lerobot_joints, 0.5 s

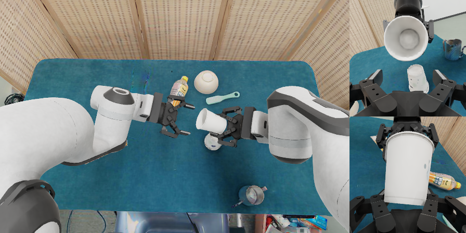R joints 18 1 -25 -145 78 123 162, 477 -144 181, 25 79 -56, 96 -16 21, 50. L joints -6 19 -6 -127 -82 112 111, 491 -59 183, -8 -94 -34, -96 16 -21, 85. Camera 214 -22 867, 39 3 -92, 4 -100 -1
{"right_j1.pos": 18.1, "right_j2.pos": 1.1, "right_j3.pos": -24.5, "right_j4.pos": -145.0, "right_j5.pos": 77.6, "right_j6.pos": 123.2, "right_j7.pos": 161.6, "right_grip.pos": 59, "left_j1.pos": -5.9, "left_j2.pos": 18.8, "left_j3.pos": -5.7, "left_j4.pos": -126.8, "left_j5.pos": -82.5, "left_j6.pos": 111.8, "left_j7.pos": 111.2, "left_grip.pos": 100}

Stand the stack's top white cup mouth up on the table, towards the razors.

{"right_j1.pos": 18.1, "right_j2.pos": 1.2, "right_j3.pos": -24.6, "right_j4.pos": -144.9, "right_j5.pos": 77.6, "right_j6.pos": 123.3, "right_j7.pos": 161.6, "right_grip.pos": 59, "left_j1.pos": -8.0, "left_j2.pos": 16.9, "left_j3.pos": -7.6, "left_j4.pos": -126.9, "left_j5.pos": -84.5, "left_j6.pos": 114.1, "left_j7.pos": 108.9, "left_grip.pos": 100}
